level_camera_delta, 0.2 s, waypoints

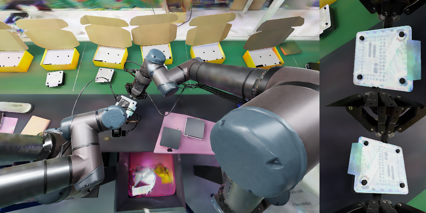R -161 679 338, -48 86 -18, -83 -39 39, 0. L -226 677 233, -27 90 33, 83 39 -39, 0. Camera 750, 0 92 39, 100 0 0

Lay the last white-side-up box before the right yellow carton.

R518498504499504501499 L521498513502504499499
